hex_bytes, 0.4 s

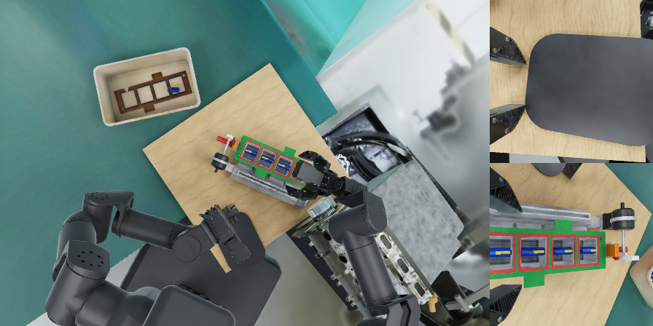R 143 1382 44, -48 86 21, 40 0 92, 91. L -74 1505 -95, -2 100 5, -84 1 -54, 55. Camera 1532, 0 100 5, 100 0 0

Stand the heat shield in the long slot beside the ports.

80080080080080080025686783F7FA7F380675E7F7
